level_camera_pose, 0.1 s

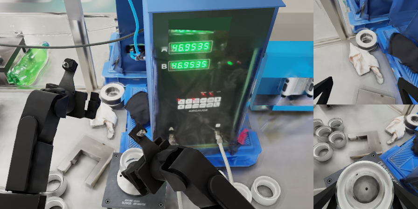R -57 602 382, -64 61 46, 59 1 81, 70. L -213 586 580, 22 64 73, 96 0 -29, 94. Camera 762, -1 72 69, 100 1 0
R486651346436561546559501581070 L447647395522564573596500471094

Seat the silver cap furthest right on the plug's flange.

R487653346438564545559501580029 L447647395522564573596500471095
